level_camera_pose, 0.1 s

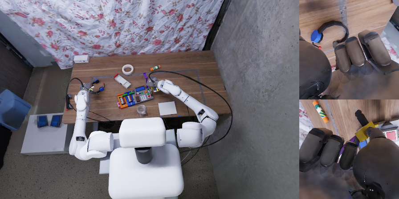R 8 1188 749, 18 94 28, 59 12 -80, 20, tips -43 -140 235, -43 -171 239, -20 -140 138, -1 -142 133, 16 -149 128. L -500 1219 730, 0 100 0, -63 0 77, 75, tips -95 120 213, -97 211 218, -43 152 124, -25 150 119, -8 162 112. Camera 1305, -1 88 47, 100 1 0
R502797437518594528559512420020t500500500i500500500m500500500r500500500l500500500 L375805432500600500437500577075t500500500i500500500m500500500r500500500l500500500

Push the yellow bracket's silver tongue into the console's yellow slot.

R507800440521594526550513415000 L375805432500600500437500578077i500499500
